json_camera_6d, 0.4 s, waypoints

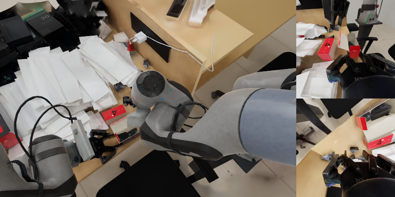R -32 21 811, -11 17 98, -99 2 -12, 65. L -124 168 788, 75 -13 65, 48 77 -41, 43. Camera 810, 1 -47 -88
{"right": {"position": [-0.032, 0.021, 0.811], "rotation": [0.042, 0.985, -0.166, -0.993, 0.022, -0.119], "gripper": 0.065}, "left": {"position": [-0.124, 0.168, 0.788], "rotation": [0.446, -0.620, -0.646, 0.484, 0.774, -0.408], "gripper": 0.043}}

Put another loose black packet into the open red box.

{"right": {"position": [-0.047, 0.006, 0.841], "rotation": [0.010, 0.994, -0.111, -0.994, -0.002, -0.107], "gripper": 0.065}, "left": {"position": [-0.124, 0.168, 0.788], "rotation": [0.446, -0.620, -0.645, 0.484, 0.773, -0.409], "gripper": 0.043}}
